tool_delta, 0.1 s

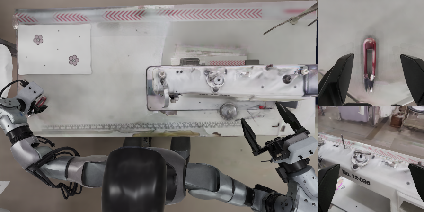R 228 446 -32, -41 29 87, 91 3 42, 82. L -487 727 -4, 2 99 12, 74 7 -67, 56. Camera 768, -3 100 -3, 100 3 0

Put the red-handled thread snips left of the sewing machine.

L491496496502497500499
